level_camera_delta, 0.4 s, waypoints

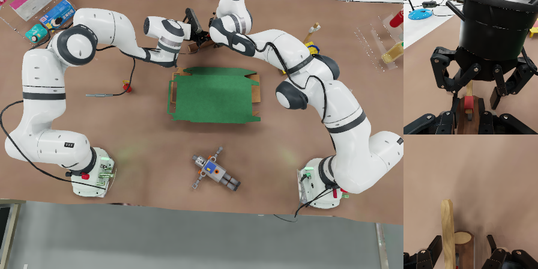R 70 1084 817, -19 97 13, 39 19 -90, 68. L 35 1041 810, 74 59 32, 39 1 -92, 29. Camera 1114, 1 96 26, 100 -1 0

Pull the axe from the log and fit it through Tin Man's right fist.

R500499505503502499501 L502506502498499498501
